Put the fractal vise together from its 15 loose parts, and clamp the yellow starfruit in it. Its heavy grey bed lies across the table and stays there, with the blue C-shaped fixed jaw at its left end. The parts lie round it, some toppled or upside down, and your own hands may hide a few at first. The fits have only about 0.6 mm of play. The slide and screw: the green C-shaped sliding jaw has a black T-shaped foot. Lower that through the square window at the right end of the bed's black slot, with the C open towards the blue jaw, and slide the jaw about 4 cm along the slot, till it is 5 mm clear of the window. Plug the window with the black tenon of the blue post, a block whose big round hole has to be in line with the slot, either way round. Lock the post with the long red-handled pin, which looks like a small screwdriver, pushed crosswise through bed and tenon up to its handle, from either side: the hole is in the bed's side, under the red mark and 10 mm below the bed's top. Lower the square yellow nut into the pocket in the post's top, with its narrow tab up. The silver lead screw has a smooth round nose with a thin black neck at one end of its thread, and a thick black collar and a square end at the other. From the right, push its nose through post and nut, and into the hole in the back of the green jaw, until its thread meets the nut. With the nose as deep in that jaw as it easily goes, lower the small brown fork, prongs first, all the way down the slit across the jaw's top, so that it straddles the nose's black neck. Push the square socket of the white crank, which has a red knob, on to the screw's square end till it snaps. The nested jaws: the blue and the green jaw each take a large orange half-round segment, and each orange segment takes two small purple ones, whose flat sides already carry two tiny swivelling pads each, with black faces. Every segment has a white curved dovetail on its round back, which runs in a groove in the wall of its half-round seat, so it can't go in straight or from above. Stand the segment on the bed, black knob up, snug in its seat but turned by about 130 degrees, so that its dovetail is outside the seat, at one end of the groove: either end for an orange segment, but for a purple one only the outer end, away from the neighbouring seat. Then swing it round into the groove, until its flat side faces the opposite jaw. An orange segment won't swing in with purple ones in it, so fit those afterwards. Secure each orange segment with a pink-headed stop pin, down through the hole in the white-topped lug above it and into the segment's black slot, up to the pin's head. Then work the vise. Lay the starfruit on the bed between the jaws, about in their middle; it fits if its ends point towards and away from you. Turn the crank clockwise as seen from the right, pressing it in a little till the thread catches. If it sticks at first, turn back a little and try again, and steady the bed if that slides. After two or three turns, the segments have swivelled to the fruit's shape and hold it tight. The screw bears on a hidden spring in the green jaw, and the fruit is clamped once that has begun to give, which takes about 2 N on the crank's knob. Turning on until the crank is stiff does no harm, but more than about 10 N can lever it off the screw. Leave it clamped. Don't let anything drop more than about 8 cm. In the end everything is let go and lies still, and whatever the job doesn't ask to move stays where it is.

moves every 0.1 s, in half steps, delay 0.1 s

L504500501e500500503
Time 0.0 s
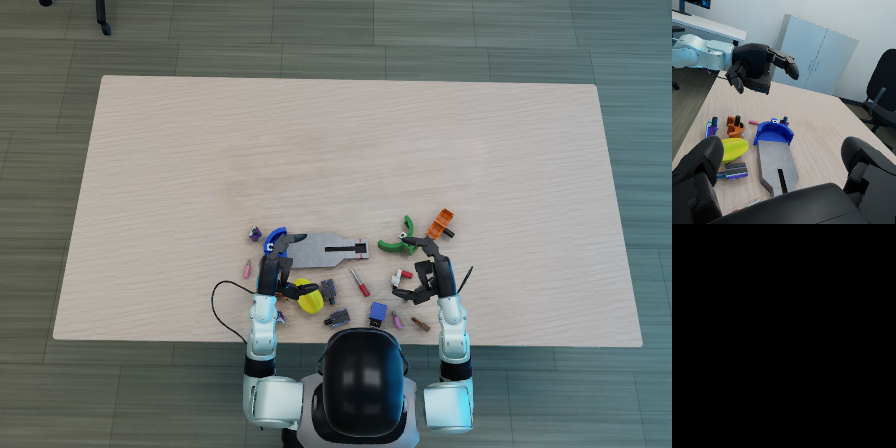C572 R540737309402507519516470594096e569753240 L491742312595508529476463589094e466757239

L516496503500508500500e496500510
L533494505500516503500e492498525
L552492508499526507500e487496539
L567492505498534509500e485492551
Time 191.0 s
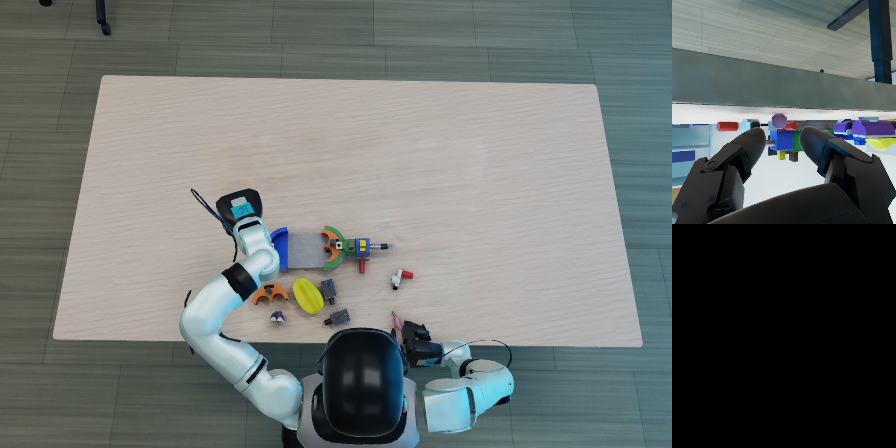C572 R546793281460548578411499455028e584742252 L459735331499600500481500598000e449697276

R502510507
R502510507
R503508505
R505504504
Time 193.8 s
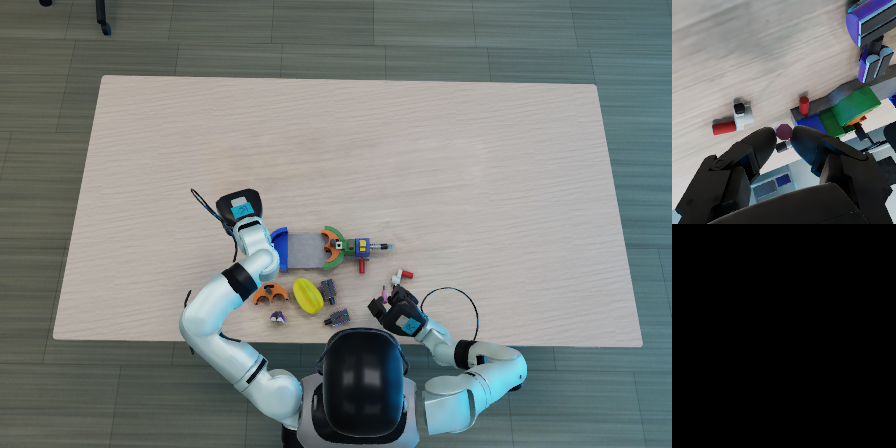C572 R535778299477575562408463511012e588734260 L459735331499600500481500598000e449697276

R449442559447552536491
R451442560449552535491
R455442561450552536491
R456440563451552535491
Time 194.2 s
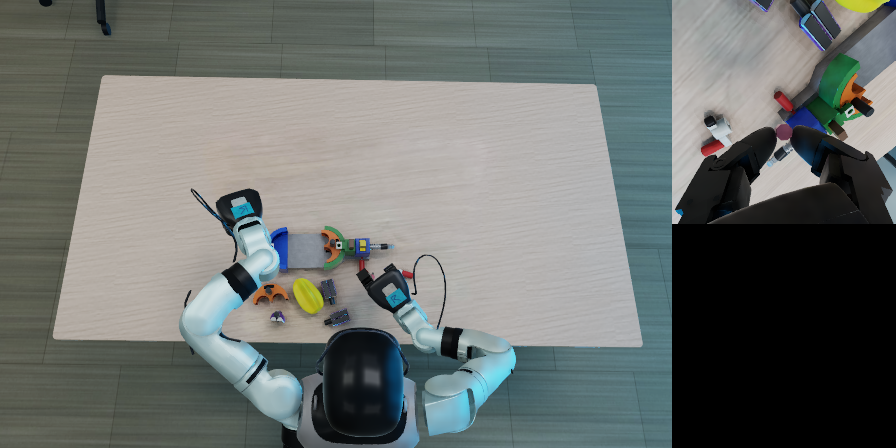C572 R526770308478588541426457552012e583736266 L459735331499600500481500598000e449697276

R459440563451554535491
R461442564451554535491
R465448565450556533491
R465468565450556533491
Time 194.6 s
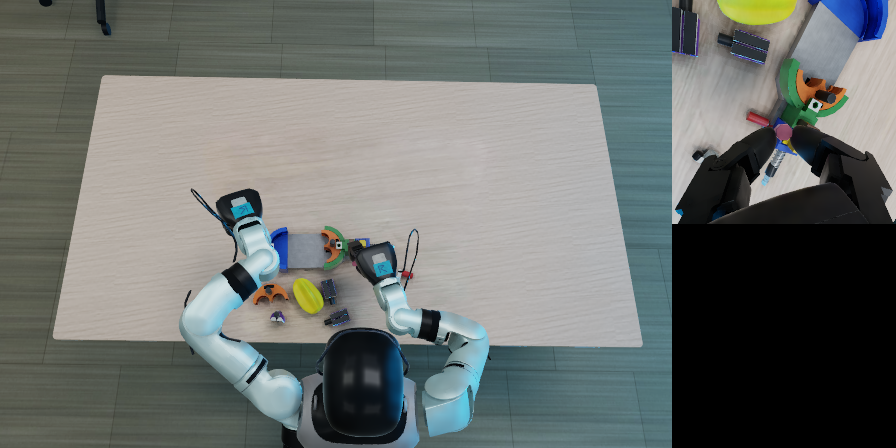C572 R516761320467593518459469586012e569739275 L459735331499600500481500598000e449697276

R468484565450556533491
R473512556455550530491
R481530552462544525491
R486536538476530519491
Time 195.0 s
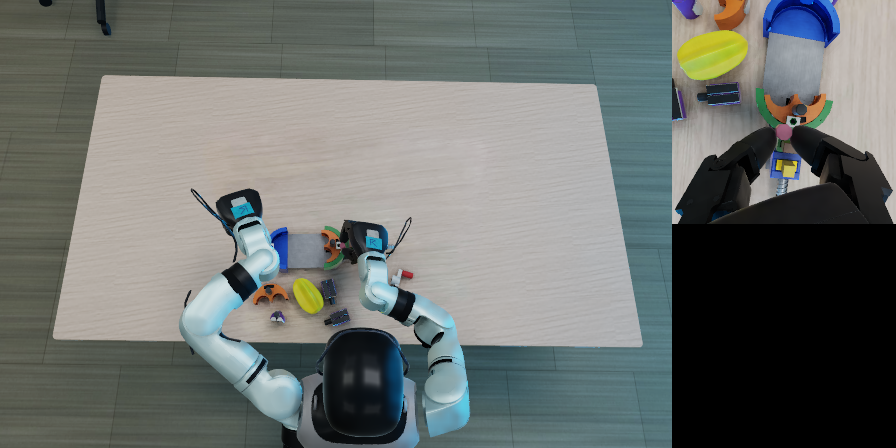C572 R511763327456590503488490599012e556738279 L459735331499600500481500598000e449697276

R495532530488518511491
R496516517499508504491
R495506512
R493496508
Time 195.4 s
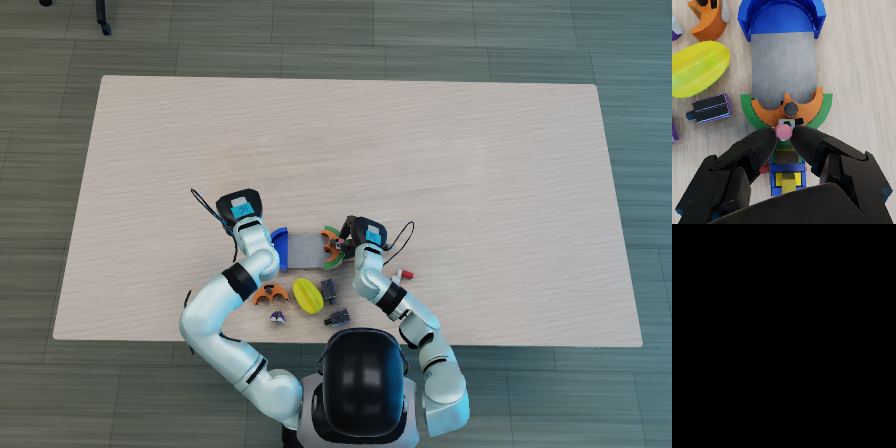C572 R511770331451587500501500600012e549739279 L459735331499600500481500598000e449697276

R492490506506498502491
R493490505
R495490503
R495490503
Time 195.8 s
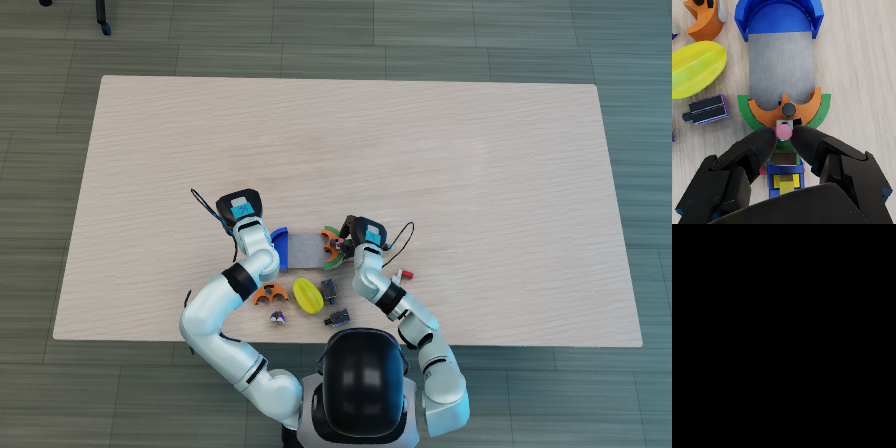C572 R510770332451587501501500600012e549739279 L459735331499600500481500598000e449697276

R493490502
R495490503
R496490505
R497492503
R497492503
R497494503
R500496503
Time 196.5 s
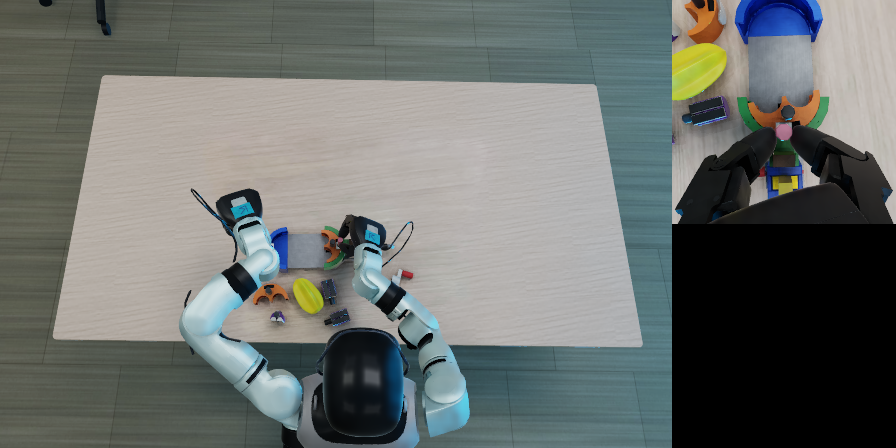C572 R510769332450587502500498600012e549739279 L459735331499600500481500598000e449697276

hold
hold
hold
R501502498508500499491
R500502497518500500491
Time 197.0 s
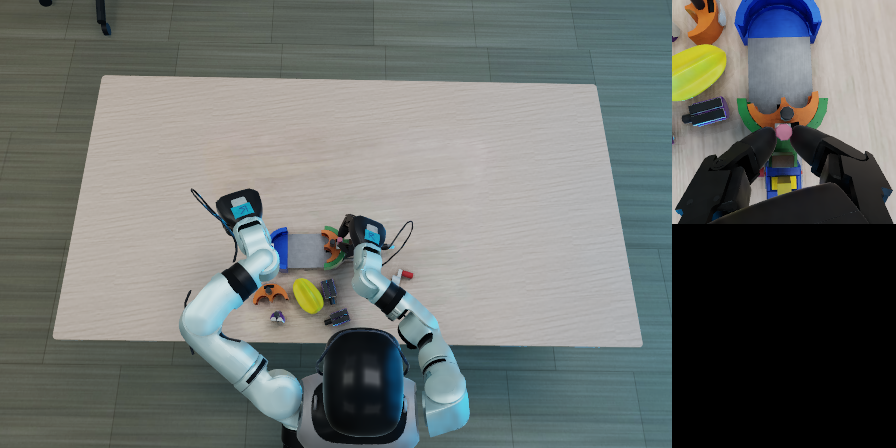C572 R510769332450587502500497600012e549740278 L459735331499600500481500598000e449697276

R500504497517500502491
R498504499511500499491
R497506500
R500510500
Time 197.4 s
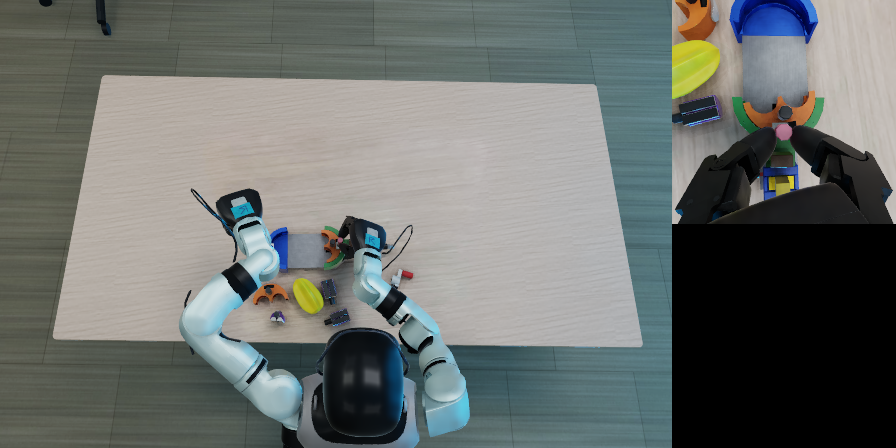C572 R510769332450586510500489599012e550741276 L459735331499600500481500598000e449697276

R501514498
R501514498
R500512497
R500512497
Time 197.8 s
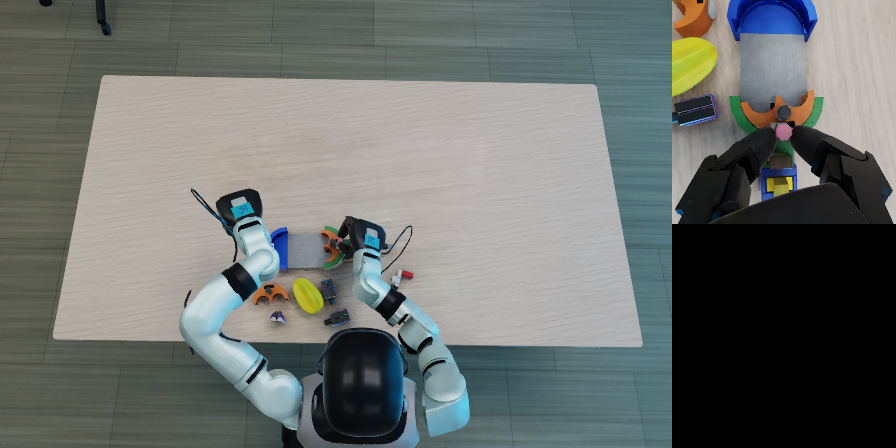C572 R510770332451586510500489599012e549742276 L459735331499600500481500598000e449697276

R503514497
R503516497
R503516497
R504516498
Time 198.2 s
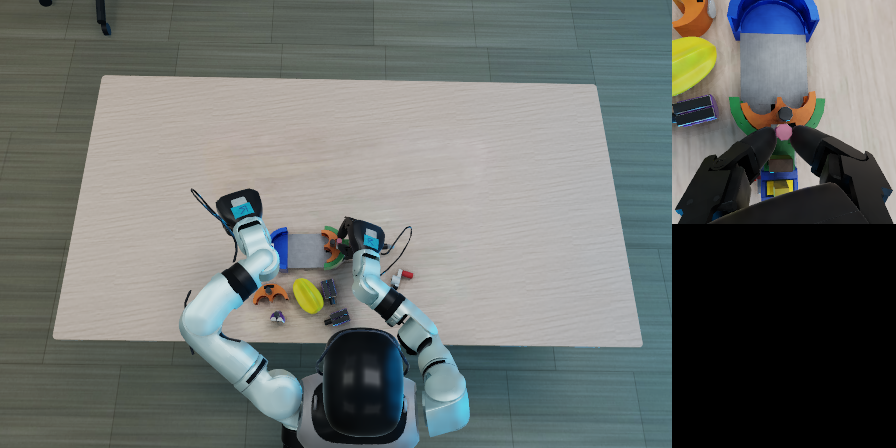C572 R509772332450586510500489599012e549742276 L459735331499600500481500598000e449697276

R504516498
R504514498
R504514498
R504514498
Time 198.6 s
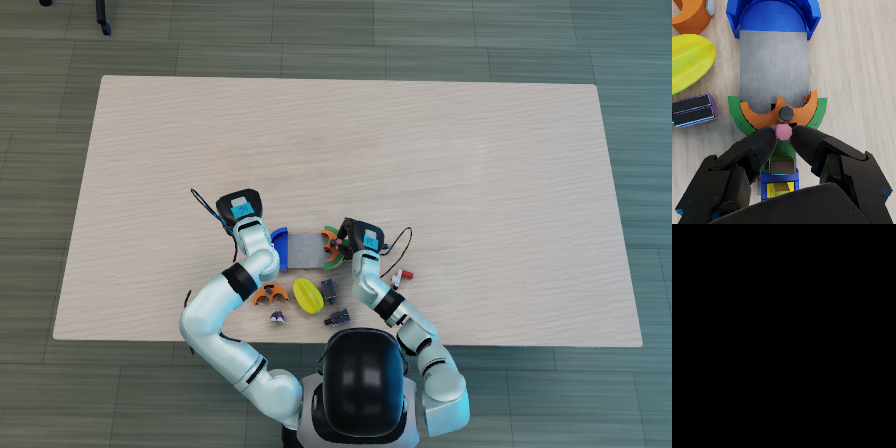C572 R509773332451586510499489599012e548742275 L459735331499600500481500598000e449697276

R504514498
R504512498
R505510497
R505510497
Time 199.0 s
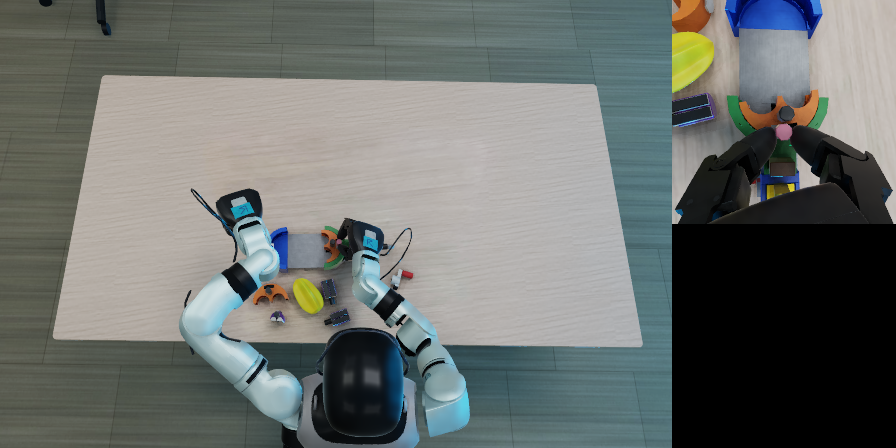C572 R509774332451586510499489599012e548742275 L459735331499600500481500598000e449697276

R503508497
R503506497
R503506497
R501504498
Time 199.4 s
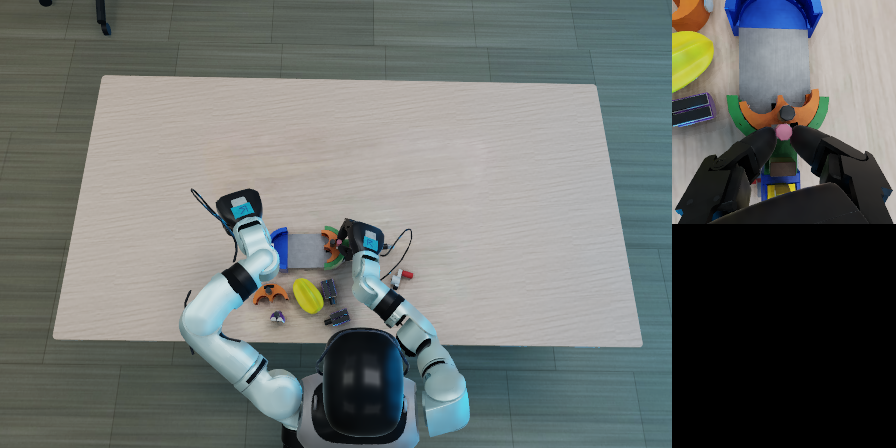C572 R509774332450586510500489599012e548742275 L459735331499600500481500598000e449697276

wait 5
R500500500
hold
hold
hold
R500500500500500500519 L501514490501500498535
R500500500500500500519 L501530480500500497535
R500500500500500500514 L505566454501500493530
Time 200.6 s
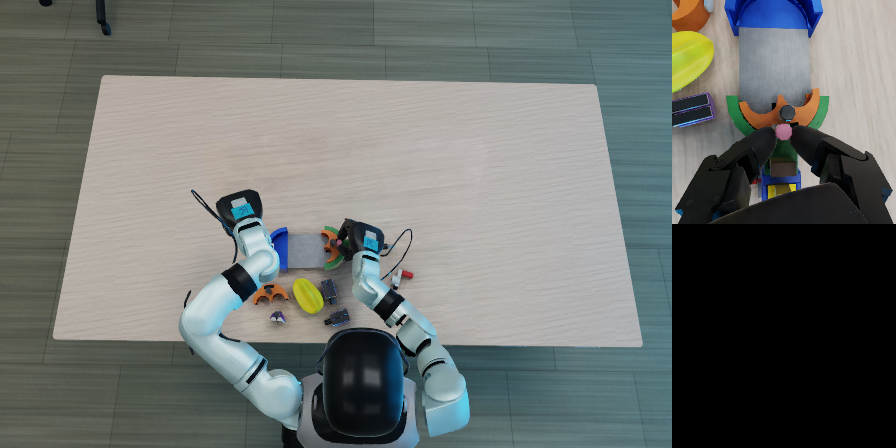C572 R510775332451586509500490599014e548742275 L459736330499600500481500598009e448698276

R496496502502498501511 L508592436502502489520
R499490502503498503508 L514608420503502484514
R500486500502500501507 L520604422507504482510
R503468497503500500506 L521602423510504482508
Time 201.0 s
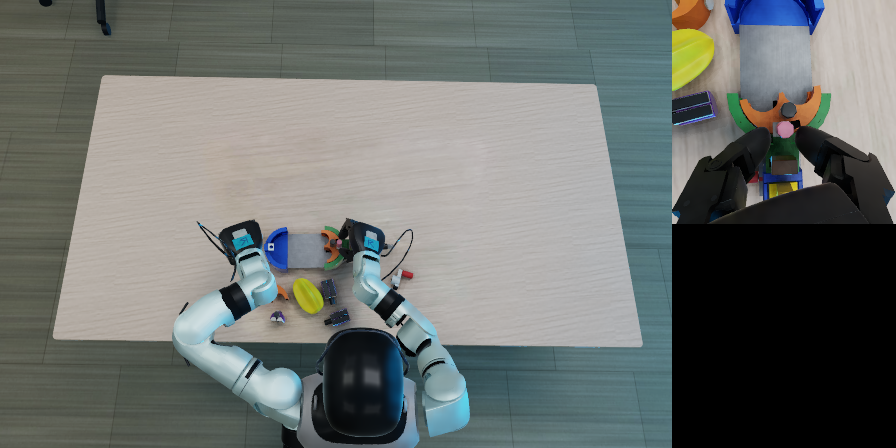C572 R510775332451586509500490599021e549742275 L459755318505600498481503598027e443708271

R508458497501500498505 L520598428510504482507
R524448497504496495505 L517588441510504485506
R542448497505494494505 L518582452509504487505
R574460490505486485505 L512560471505502491505
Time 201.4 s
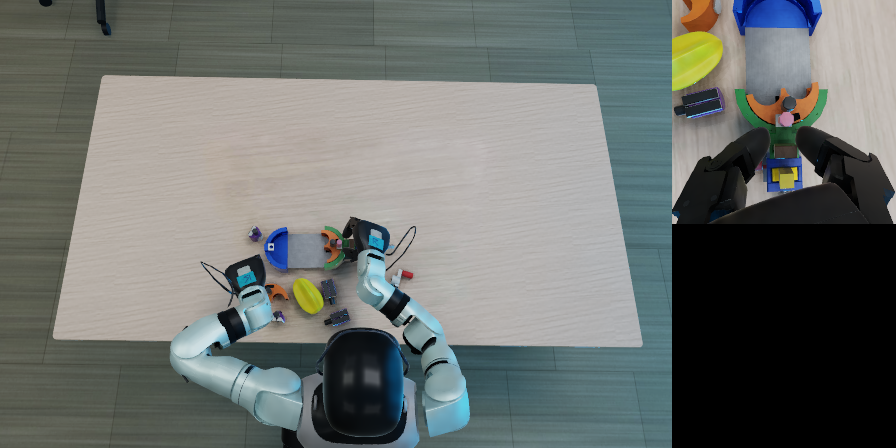C572 R513769331452587508500491600022e554741276 L461774305513599501482501598029e439719264

R601470487506482478505 L505542485503502497505e503516497
R620478480505476473505 L499520492500502500505
R630482481505474473505 L498514487497500500505
R630480481505472473505 L497510485494500500505
